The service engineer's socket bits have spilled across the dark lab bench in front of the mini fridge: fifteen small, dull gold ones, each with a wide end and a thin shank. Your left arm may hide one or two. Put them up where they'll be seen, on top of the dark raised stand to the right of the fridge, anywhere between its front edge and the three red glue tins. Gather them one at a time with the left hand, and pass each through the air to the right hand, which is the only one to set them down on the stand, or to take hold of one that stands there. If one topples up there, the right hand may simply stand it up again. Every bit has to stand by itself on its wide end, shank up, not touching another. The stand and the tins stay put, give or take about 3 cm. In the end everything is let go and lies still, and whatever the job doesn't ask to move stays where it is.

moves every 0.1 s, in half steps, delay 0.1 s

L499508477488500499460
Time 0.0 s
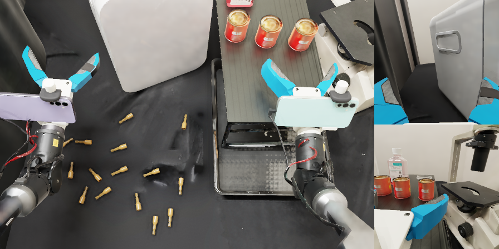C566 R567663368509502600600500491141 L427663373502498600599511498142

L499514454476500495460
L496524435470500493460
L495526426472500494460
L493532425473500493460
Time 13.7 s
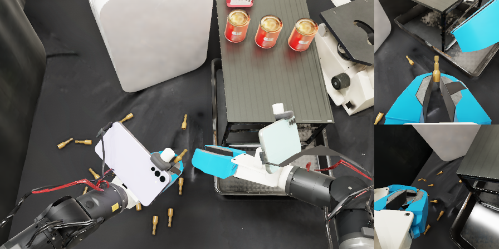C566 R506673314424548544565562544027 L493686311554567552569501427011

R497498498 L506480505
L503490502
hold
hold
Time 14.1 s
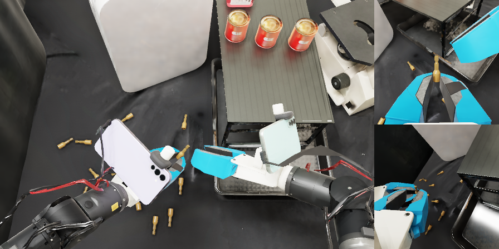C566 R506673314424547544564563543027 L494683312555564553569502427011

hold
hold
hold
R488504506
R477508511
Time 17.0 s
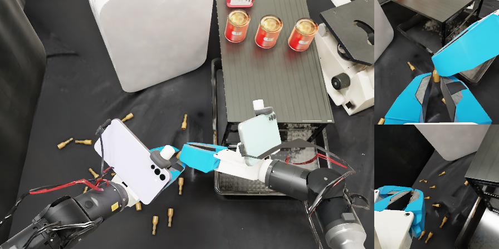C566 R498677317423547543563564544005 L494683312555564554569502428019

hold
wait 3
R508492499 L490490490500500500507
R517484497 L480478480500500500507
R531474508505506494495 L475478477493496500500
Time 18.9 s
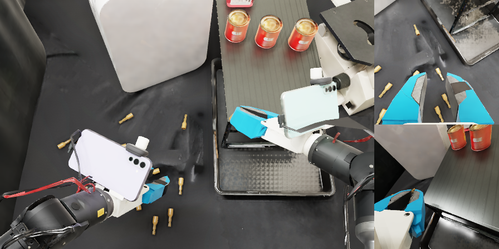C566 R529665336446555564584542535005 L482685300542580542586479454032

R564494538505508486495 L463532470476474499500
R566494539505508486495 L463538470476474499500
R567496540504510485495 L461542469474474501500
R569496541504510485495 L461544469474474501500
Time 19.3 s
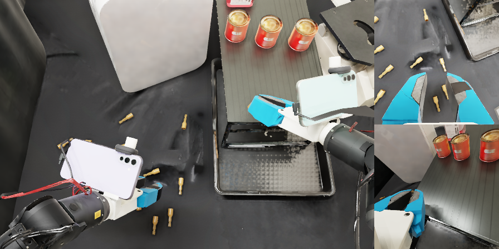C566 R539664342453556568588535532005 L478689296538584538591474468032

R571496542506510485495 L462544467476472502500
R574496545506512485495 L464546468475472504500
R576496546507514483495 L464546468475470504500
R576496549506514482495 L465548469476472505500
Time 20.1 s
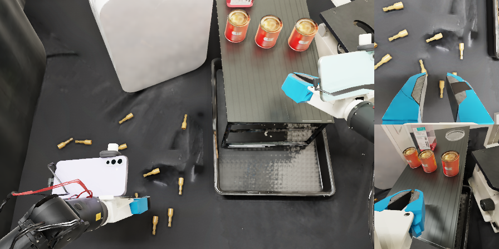C566 R560663357471559576596519523005 L471700290527592528596472501032

R546500532505512486495 L480532483484482505500
R539500529505512486495 L482528484485482506500
R537502527505512486495 L482528484485482506500
R529500524504510488495 L482524484485486506500
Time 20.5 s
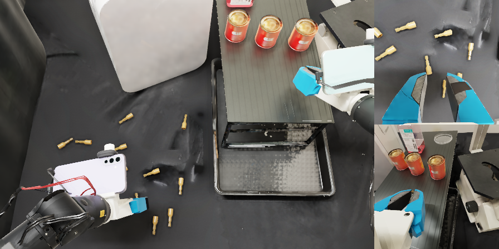C566 R567664361480559578598511517005 L469704289523594525596473512032

R525500521504508491495 L484520485488488506500
R521500518504508491495 L486518485488490506500
R517500517506508489495 L486516489491488506500
R515504516506510489495 L488516489491488506500
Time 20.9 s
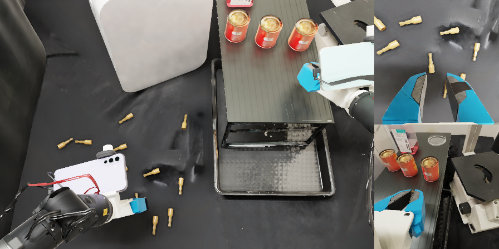C566 R571664364486558580599505514005 L468706288521595522595475518032

R514508515504510488495 L487516490489488504500
R513510512503510490495 L489514492491492506500
R511504508502506494495 L489510492494494505500
R509502504 L490506493495496504500
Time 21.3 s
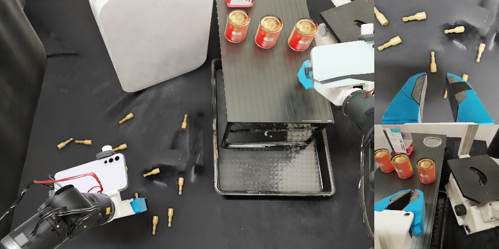C566 R572665367492557582599500510005 L468707287519596520594476523032

R506502502 L489504494495496504500
R504500501 L489504494495498504500
R504500501 L490504493495498504500
R504500501 L492504494
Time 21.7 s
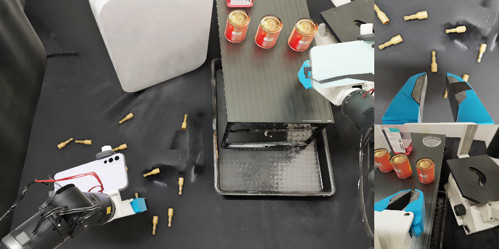C566 R572665367492557582600499510005 L468708287518596519594477525032

R504500501 L495502496
hold
hold
hold
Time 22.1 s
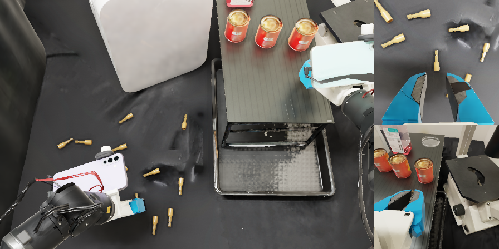C566 R573665367493557582600499509005 L467708287517597518594479525032

hold
R501506498 L504516505491500508500
R500514500 L508530509485500514500
R500512500 L508526509488500513500
R499510502 L505526506489500512500
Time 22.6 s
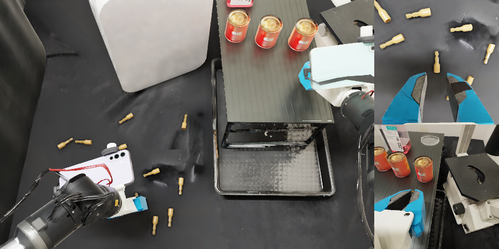C566 R573667367494557582600499509005 L468711288512598513595484526032

R499508502 L503524502489500512500
R499508502 L502526501489500512500
R499508502 L500522500490500510500
R498508503 L498520499491502508500
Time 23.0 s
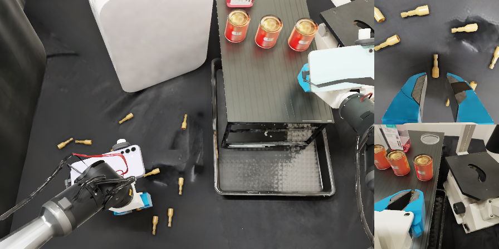C566 R573668366494557582600499509005 L469715289507600507596492528032

R498506503 L498518499492502507500
R498508503 L500518497492502507500
R499508502 L500518497492500507500
R499506502 L500512497495502506500
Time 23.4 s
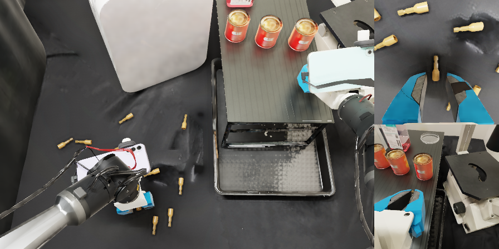C566 R573669367494557582600499509005 L469718289502600503596497528032

R499504502 L498506496
L498502496
hold
hold
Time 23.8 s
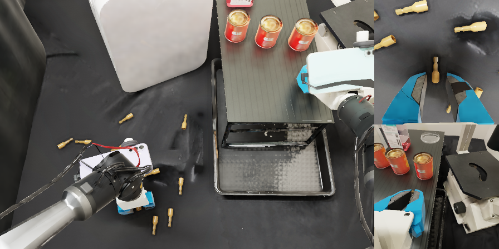C566 R573670367494557582600499509005 L469719289501600501596499528032

hold
hold
hold
R498504499
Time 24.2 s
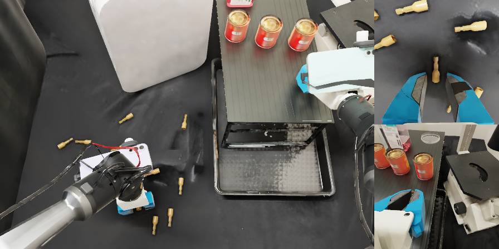C566 R573670367493557582600499509005 L469719289501600501596499528032

R498506499
R498506499
R498506499
R498506499
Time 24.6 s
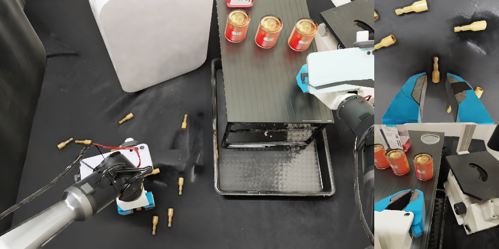C566 R573670367493556582600499509005 L469719289501600501596499527032

R500506497
R501506498
R500506497
R498506499
R498504499
R500504497
R501504498
R498504499
R498504499
R498504499
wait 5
R498502499498500499514 L500502500500500500479
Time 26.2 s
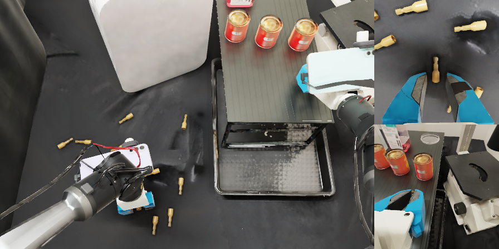C566 R573670367493556582600499509005 L469719289501600501596499527032

R498502499498500499514 L500504500500500500479
R500502500498500499510 L500504500500498500484
R500490503 L503502502501500498494
R499482504 L503502502
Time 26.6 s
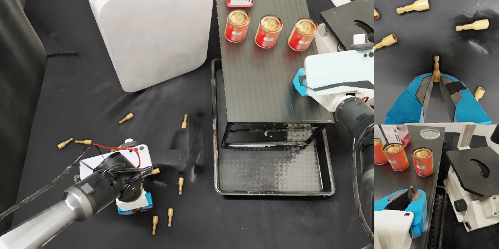C566 R573673366494559581600499509018 L469719288500600501596500527011

R499482504 L503502502
R499482504 L503502502
R502470487 L502484504
R501462468 L503464502
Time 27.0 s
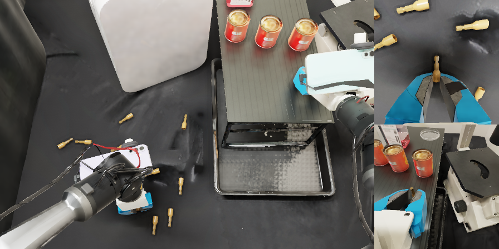C566 R573672366494558581600499509018 L469719288500600501596500527011

R488460452500492510500 L505456504505508494490
R483464443496486519500 L508452509511516488490
R468474442495482524509 L515450514516524485490
R453478443495480524509 L515452514517526483490
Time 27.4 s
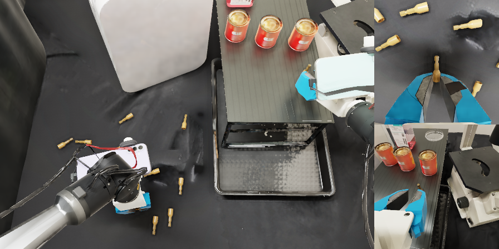C566 R571668359487559579599505513020 L468715288502600503597497522011

R442482444496480522500 L518452516520528483490
R439488445496482519500 L523450519521528481490
R437494444496486519500 L529446524523528482490
R437498444497486518500 L536444529526528482490
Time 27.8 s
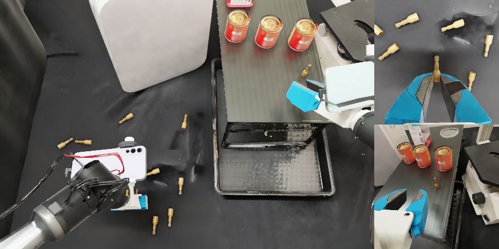C566 R563665351472559575596517522026 L469709289509599510599490506011

R438500446495488516500 L537442530526528482490
R436498448495488516500 L541440533526528482490
R435500450495490516500 L543438532526528485490
R432500450495490516500 L545436533527528483490
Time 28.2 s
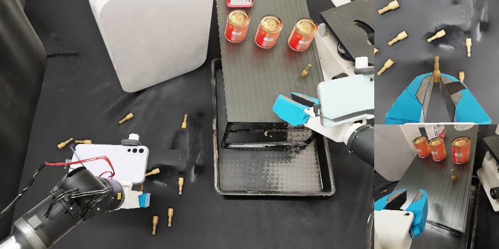C566 R554666343463559571593525528026 L471702292518597519598484489011

R432502450494490518500 L550432537529528481490
R430502450496488519500 L552430541530528483490
R428502452496488519500 L553430542530526483490
R428502452494488518500 L553430542532526484490
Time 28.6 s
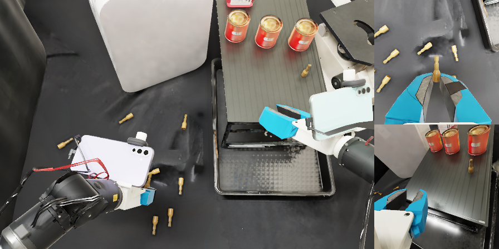C566 R545667336455558568589533531026 L476696296526593526594482472011

R426502452494488518500 L553432542532526484490
R426504452494490518500 L553432542535526483490
R427504454494490518500 L553434542535526483490
R429504455494490518500 L552438541535524486490
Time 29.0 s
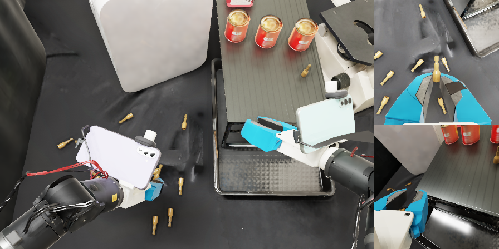C566 R534668329447557563584540536026 L481690301534587534588483457011

R429504455494488518500 L547446537534524488490
R428504456491488518500 L545450536534524488490
R426506455490488520500 L541454538537524490490
R431506459491488518500 L540456537536522489490
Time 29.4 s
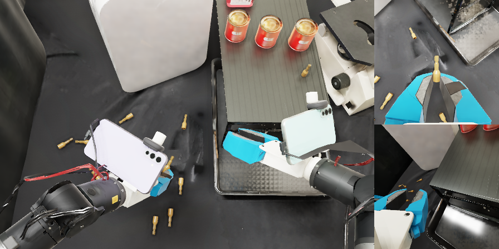C566 R523670322439555557579547539026 L487687305542581541581487443011

R450502470494492515500 L531458528528514489490
R457500478495492514500 L528462526527512490490
R460500480495494514500 L527464525524510491490
R460500480495494514500 L525464523524510491490
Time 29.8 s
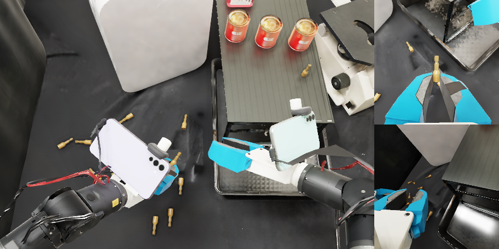C566 R515672318432552551573554542026 L490686308547575546575493435011

R466504485495494514500 L523464522522510491490
R477502491497496510500 L520462520519508491490
R480502493496496509500 L519464519517506490490
R480504493496496509500 L517466517517506490490
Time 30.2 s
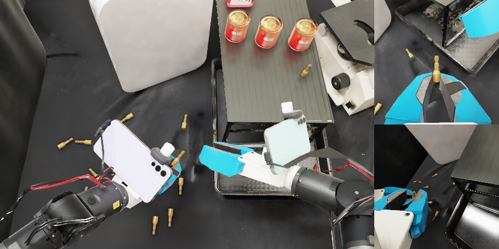C566 R511672315428550549569558543026 L491687309550572549572498430011

R478506493493494510500 L517466517517506490490
R476508492493494510500 L517466517517506490490
R476508489493494510500 L519466519517504490490
R482504491496496509500 L517464517514502491490
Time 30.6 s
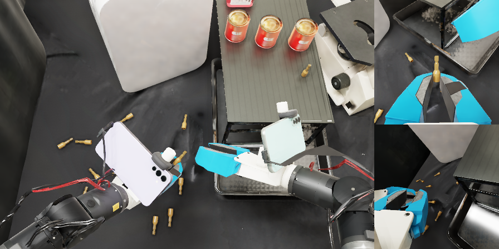C566 R508672315426549546567560543026 L492687310552569550569501427011

R488502493497496508500 L514462515510500490490
R491502496498498506500 L512462514510500490490
R492502494496498505500 L513464512510500490490
R494502495496498505500 L512464514509500492490
